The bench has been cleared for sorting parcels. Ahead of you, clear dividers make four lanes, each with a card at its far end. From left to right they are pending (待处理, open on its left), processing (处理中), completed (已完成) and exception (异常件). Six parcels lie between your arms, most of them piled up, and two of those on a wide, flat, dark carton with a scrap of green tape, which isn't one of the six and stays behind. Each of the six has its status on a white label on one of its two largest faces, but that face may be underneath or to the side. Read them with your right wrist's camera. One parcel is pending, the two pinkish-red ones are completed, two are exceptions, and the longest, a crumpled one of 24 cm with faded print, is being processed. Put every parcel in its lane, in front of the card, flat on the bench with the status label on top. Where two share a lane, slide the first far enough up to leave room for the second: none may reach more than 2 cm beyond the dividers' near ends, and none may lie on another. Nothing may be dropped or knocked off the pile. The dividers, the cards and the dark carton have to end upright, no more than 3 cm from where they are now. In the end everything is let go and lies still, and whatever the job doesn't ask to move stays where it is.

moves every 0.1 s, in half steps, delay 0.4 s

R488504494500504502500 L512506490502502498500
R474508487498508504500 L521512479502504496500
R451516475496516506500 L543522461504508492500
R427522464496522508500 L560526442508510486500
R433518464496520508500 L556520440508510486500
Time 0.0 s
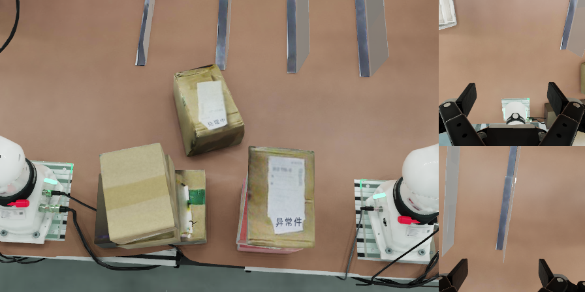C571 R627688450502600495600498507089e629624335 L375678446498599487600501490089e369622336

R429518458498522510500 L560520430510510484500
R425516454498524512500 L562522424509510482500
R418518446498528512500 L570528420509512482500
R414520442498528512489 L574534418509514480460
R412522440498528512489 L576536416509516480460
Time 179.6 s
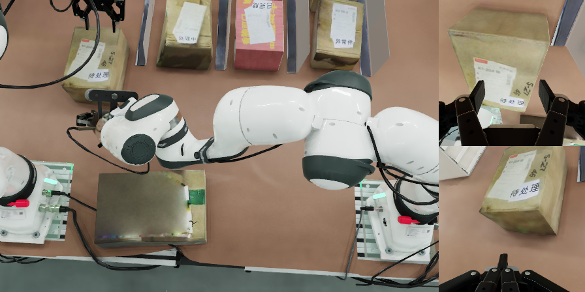C571 R416757360449569552585549519000e556668315 L418749420485592465599515498071e391628344

R531482467 L510510416512508506500
R531480467 L513512408514510508500
R525484473 L508510424512508506500
R523486473 L506514420514510506500
R523486475 L500518420516510506500
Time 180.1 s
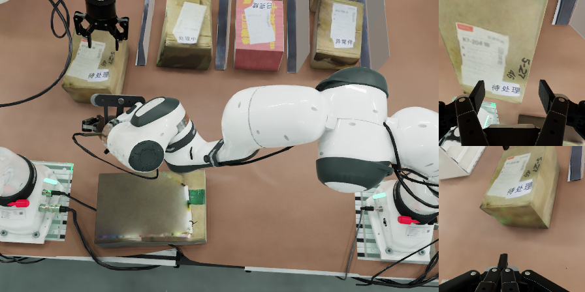C571 R421753355449569551585549519000e560660312 L421751406483594471598518498071e382623335

R523486473 L497522410518512507500
R519488477 L496518424514510506500
R519488479 L482522424518512507500
R518490483 L466526429522514507500
R518490483 L456532423526516509500
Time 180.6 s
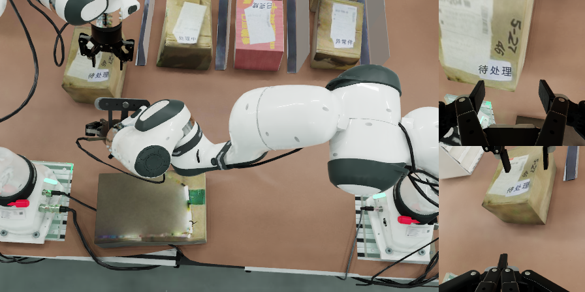C571 R424749350449569551585549519000e563654310 L424754389478596480598521497071e373620328

R516492486 L464524437520514507500
R514494488 L451528449522514507500
R512496490 L437534466526514509500
R510496492 L425542472528514511500
R508498494 L428556490526512509500
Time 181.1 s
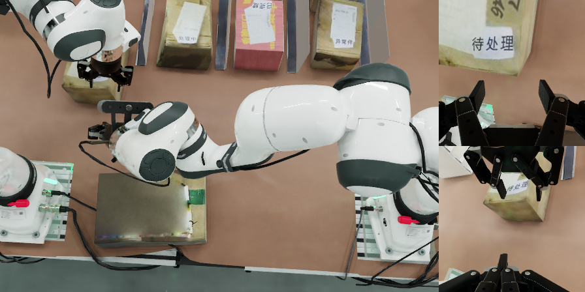C571 R426747348449569550585549519000e565651309 L421759377473596492596527495071e366619323

R506498494 L436566510524512509500
R506498496 L454552517516508508500
R504500496 L473540535512508506500
R504500496 L487532552510508506500
R504500496 L496524578514512506500
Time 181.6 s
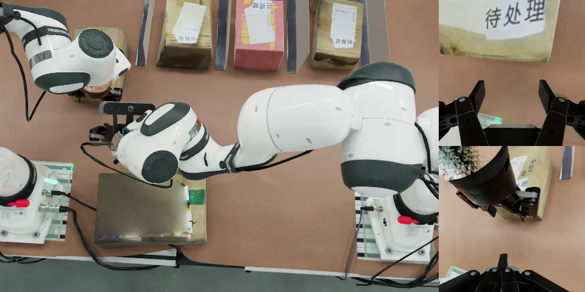C571 R427746347449570550585549519000e566650309 L410767374469594510595532495071e361619319

R504500496 L497520596516514506500
L498516586512512506500
L499516592512512504500
L501516600514512504500
L501516588514510504500
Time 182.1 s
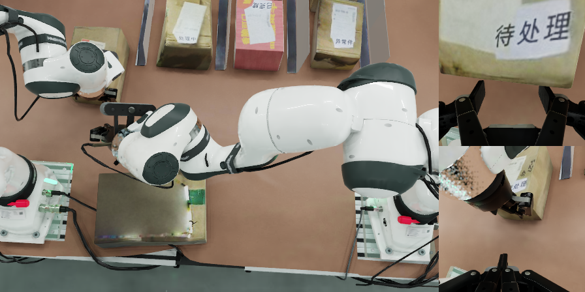C571 R428746346448569551585550518000e566650308 L408770381471594520595531494071e365619321

L501516594514508504500
L503516596514508504500
L503516590512508504500
L502518586512506506500
L500520578512506506500
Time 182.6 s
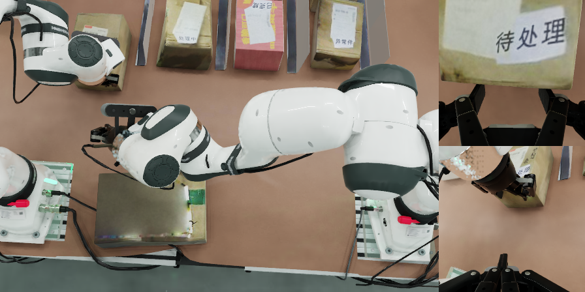C571 R428746346449569551585550518000e566650307 L409770395474592529595529493071e370620326

L500520570510506506500
L500520562508506506500
L498518556506504506500
L497518550506504506500
L497516546504504506500
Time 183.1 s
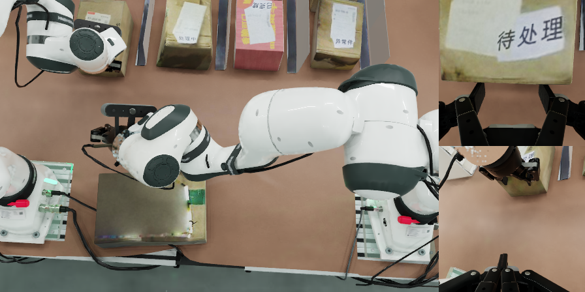C571 R428746346449569551585550518000e566650308 L410770407476590537596528495071e375621331

L495516542504504506500
L495516542502506506500
L495518542502506508500
L493518536502506508500
L493518530502506508500
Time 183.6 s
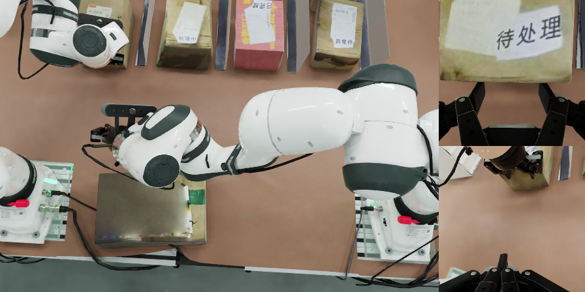C571 R428746346449569551585550518000e566650308 L411771413476589540596528496071e378622334

L493518524502506508500
L493518522500506506500
L493516520500506506500
L493516520500506506500
L493516518500504506500
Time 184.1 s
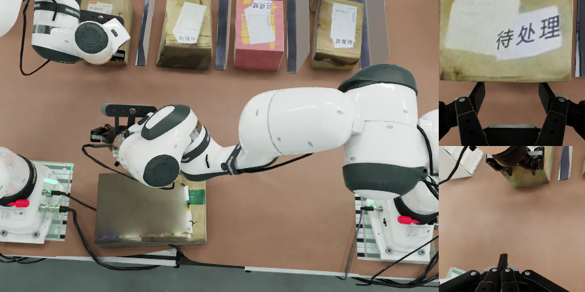C571 R428746346449569551585550518000e566650308 L412771415476588541596528497071e380622335

L496514514
L498508508
L500502504
hold
L502494498
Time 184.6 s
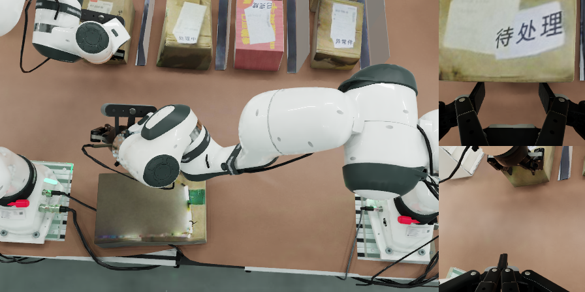C571 R428746346449569551585550518000e566650308 L411772418474587541595530495071e381623337

L500492496
L500492496
L500492496
L500492496
L500492496
L500492496
L500494496
L498494496
L498496494
L496498494
L496500494
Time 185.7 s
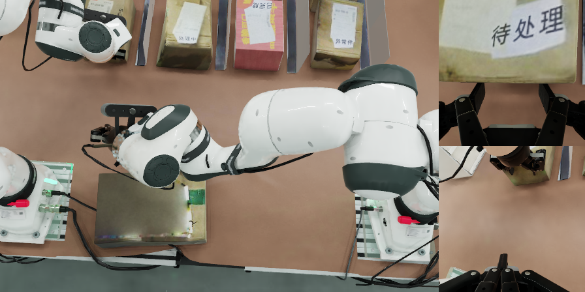C571 R428746346449569551585550518000e566650308 L411773419474587541595531495071e383624338

L496502494
L496504494
L496502496
hold
hold
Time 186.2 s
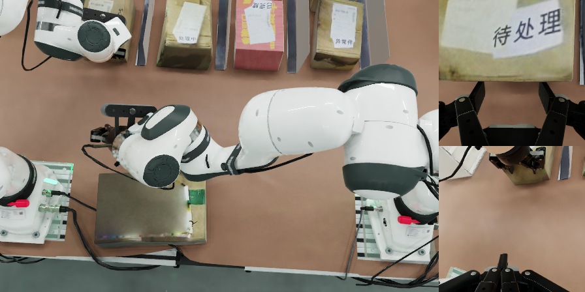C571 R428746346449569551585550518000e566650308 L411772418475587541595530495071e382623338

hold
hold
R500500500500500500540 L498494486
R500500500500500500540 L499490472
R500500500500500500540 L499468452
R500500500500500500540 L500448436
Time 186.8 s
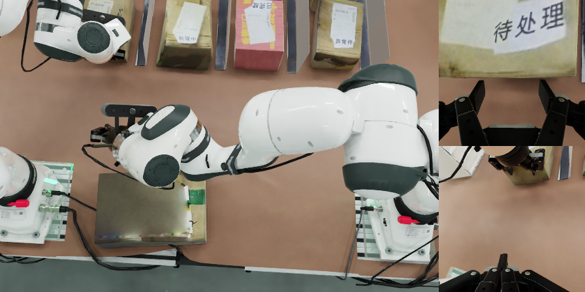C571 R428746346449569551585550518000e566650308 L411773418474587541595531495071e381623337

R500500500500500500540 L504444438
R500500500500500500540 L504432438500500498518
R500500500500500500536 L502432444498500498518
R500500500500500500522 L503436450496500500517
R500500500500500500509 L505442454
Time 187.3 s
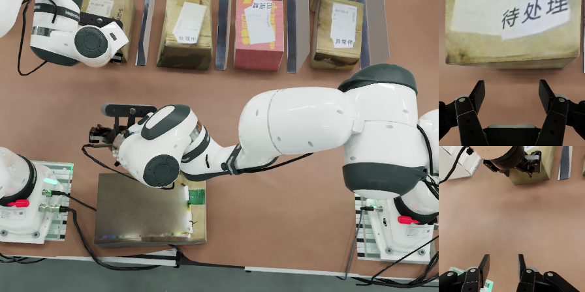C571 R428746346449569551585550518053e566650308 L410768412474587542595531495071e376621332

L507462464
L507470470
L507476474
L509476478
L511476480
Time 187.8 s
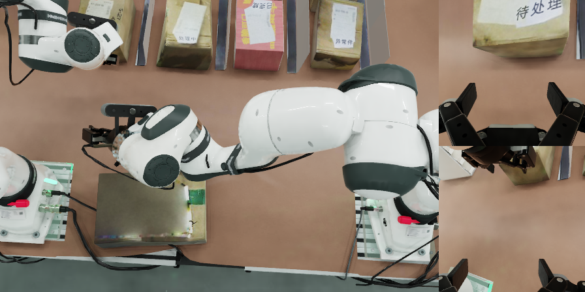C571 R428746346449569551585550518089e566650308 L409757405474586543595531496089e363619320

L511476482
L511478482
L511478480
L511480482
L512484484
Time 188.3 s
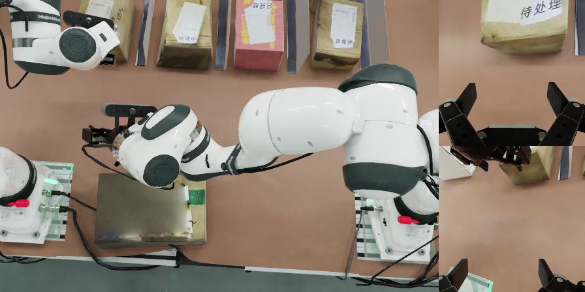C571 R428746346449569551585550518089e566650308 L408753403473586543595531496089e357620315

L512490486
L512494486
L512496488
L514498488
L514496490
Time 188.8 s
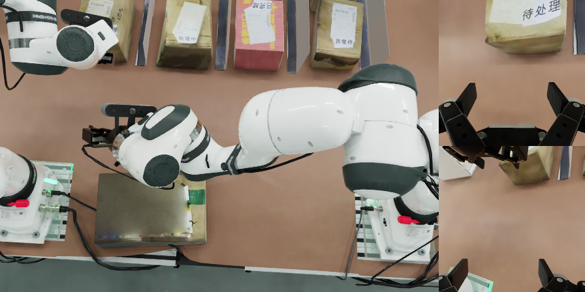C571 R428746346449569551585550518089e566650308 L408751402473586543595531496089e354620313

L512496492
L508494498
L504496502
L502496504
L502498504
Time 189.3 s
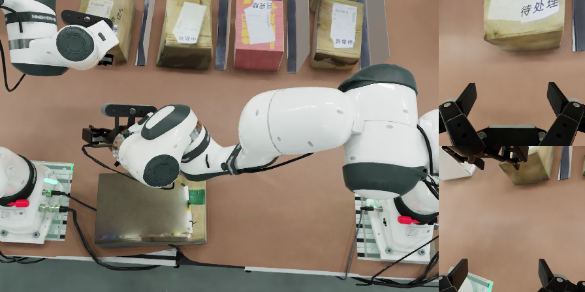C571 R428746346449569551585550518089e566650308 L409751400474587541595531495089e354620312

L502500504
hold
hold
hold
hold
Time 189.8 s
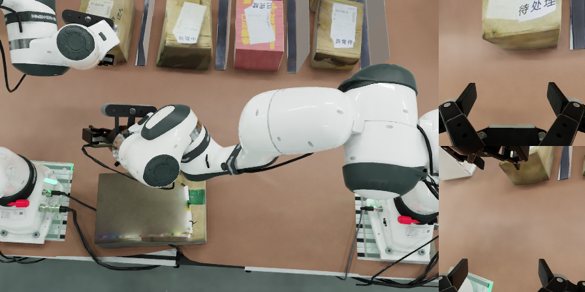C571 R428746346449569551585550518089e566650308 L410750400474587541595531495089e354620312

hold
hold
hold
hold
hold
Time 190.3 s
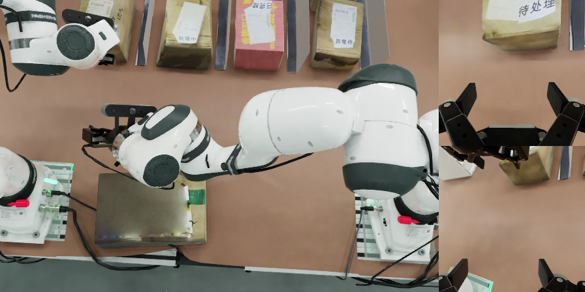C571 R428746346449569551585550518089e566650308 L410750400474587541595531495089e354620312

hold
hold
hold
hold
hold
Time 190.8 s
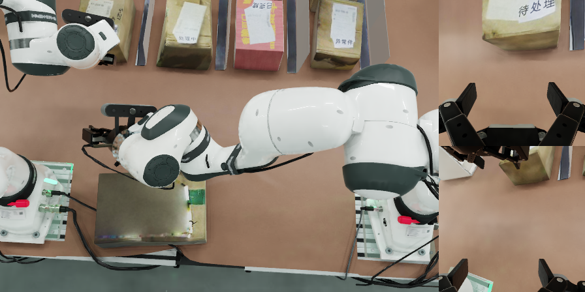C571 R428746346449569551585550518089e566650308 L410750400474587541595531495089e354620312

done
